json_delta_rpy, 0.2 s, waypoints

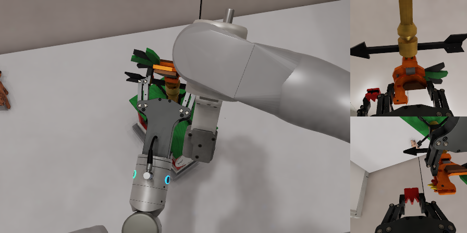R 539 -89 419, 47 -18 -86, 34 94 0, 26. L 550 -9 367, 93 -31 21, 33 95 -2, 61. Camera 183 39 1065, 39 -6 -92, -15 -99 0

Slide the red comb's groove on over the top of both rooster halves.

{"right": {"position": {"x": 0.0, "y": 0.1, "z": 0.0}, "grip": 0.13}, "left": {"position": {"x": 0.7, "y": -0.9, "z": -7.7}, "rotation": {"roll": 0.5, "pitch": 1.5, "yaw": 0.1}, "grip": 0.63}}
